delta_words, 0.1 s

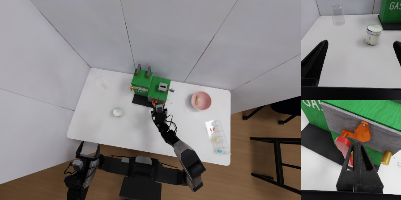R 45 822 203, -15 42 90, 99 -1 17, 0. L -359 787 -55, 18 2 98, 98 2 -18, 98. Camera 952, 0 96 27, 100 0 0

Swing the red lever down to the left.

R left 33 down 6 away 6 ccw 1
